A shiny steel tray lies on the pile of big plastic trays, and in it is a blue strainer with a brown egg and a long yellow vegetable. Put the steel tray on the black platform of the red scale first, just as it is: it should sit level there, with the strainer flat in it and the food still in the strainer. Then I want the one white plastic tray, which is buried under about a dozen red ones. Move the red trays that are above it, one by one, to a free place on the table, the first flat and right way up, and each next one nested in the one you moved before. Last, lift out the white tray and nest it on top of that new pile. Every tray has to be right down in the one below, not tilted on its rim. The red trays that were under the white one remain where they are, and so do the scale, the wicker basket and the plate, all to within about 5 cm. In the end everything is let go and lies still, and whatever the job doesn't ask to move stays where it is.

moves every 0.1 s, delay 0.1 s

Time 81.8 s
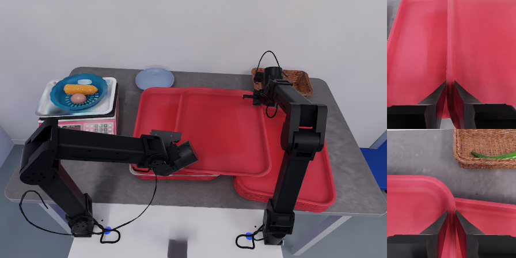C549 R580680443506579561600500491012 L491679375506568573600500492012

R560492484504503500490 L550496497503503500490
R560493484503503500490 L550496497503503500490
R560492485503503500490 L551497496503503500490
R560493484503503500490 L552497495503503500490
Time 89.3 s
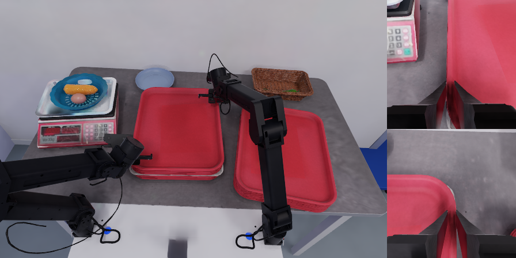C549 R533691458500577564600500500013 L450691383500566575600500501012

R500488499 L499488500
R503477499 L502479499
R506468499 L505471500
R521469497 L519473498
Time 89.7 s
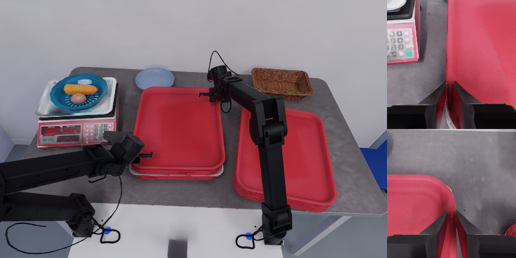C549 R534687457500578563600500500013 L451686382500567574600500500012

R533477493 L531481494
R548486488501500500490 L544489492501501500490
R555490486501501500490 L550491491501501500490
R558491486502501500490 L552492493501502500490
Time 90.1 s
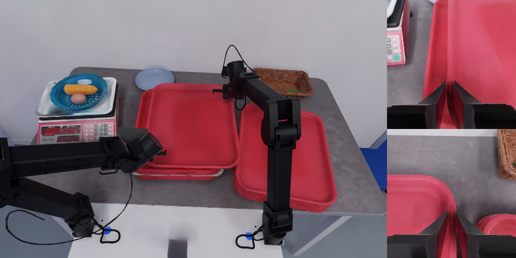C549 R550681453502578562600500498013 L465680379501567574600500499011

R558490486503502500490 L550493494502502501490
R558491485503502500490 L549494495502503501490
R558491485503502500490 L549495495502503500490
R558492485503502500490 L549496496502503500490
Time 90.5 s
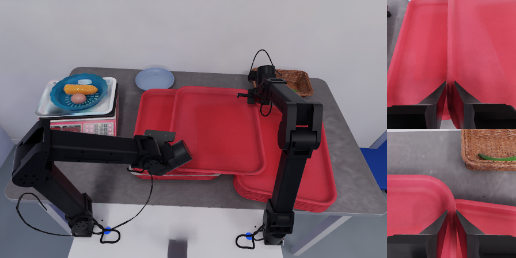C549 R578680444505579562600500492013 L489679375506568573600499493012

R558493485503502500490 L549496496503503501490
R559492485504503500490 L549495497503503501490
R559492484503503500490 L548495497503503501490
R559493484503503499490 L550495497502503501490
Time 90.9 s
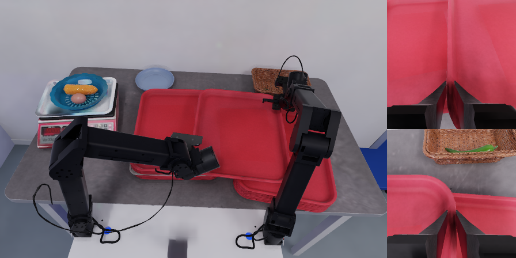C549 R603680436509578562599500485013 L509679373510567573599500487012

R559494484503502499490 L551496496502503500490
R559495484502502499490 L552498495502503500490
R560497485 L553499495502503500490
R555499487502500500490 L551501494
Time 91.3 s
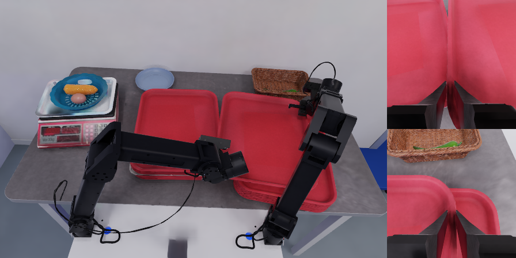C549 R627680428513578561598500480013 L531679370514567573598499482012

R551501489 L548502493
R533508495 L533510495
R519514499502498500490 L520517497
R506517503502498499490 L508519501503499501490
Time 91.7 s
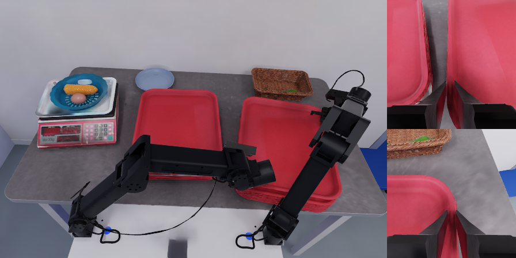C549 R643684423513578561598500478013 L545683367516568572598499480012

R501517504503498500490 L502520503503499501490
R500512504502498499490 L500515504
R499508505503498499490 L500511504
R500503503 L500505504
